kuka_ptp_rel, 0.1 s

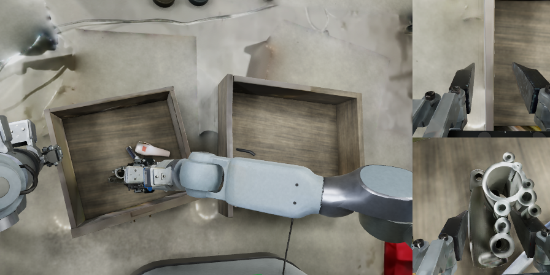R joints -22 88 -74 60 35 -20 -12, 279 248 32, -1 59 -81, 100 1 0, 46. L joints 73 -19 -7 -105 -109 36 -44, 340 413 176, 20 5 -98, 24 -97 0, 39. Camera 296 195 871, 11 -22 -97, -2 -98 21

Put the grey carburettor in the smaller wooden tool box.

R: PTP_REL {A1 -0.02, A2 0.00, A3 0.00, A4 -0.07, A5 0.00, A6 0.01, A7 0.01}
R: GRIP(68.2)
L: GRIP(39.2)
